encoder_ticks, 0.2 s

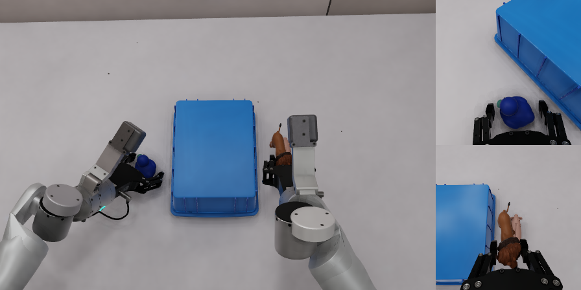R joints 27 16 -37 -104 75 49 -69, 526 -122 147, 76 2 -64, 2 -100 -1, 33. L joints -37 45 54 -78 -51 29 -8, 576 142 21, 60 -44 -67, -60 -80 -1, 65. Camera 106 7 1078, 44 -1 -90, -3 -100 0
2359,2228,1632,859,2899,2611,1268,33,1622,2555,2661,1156,1467,2382,1954,65

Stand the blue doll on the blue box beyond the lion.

2375,2141,1579,899,2870,2586,1216,15,1624,2550,2661,1159,1466,2381,1962,26
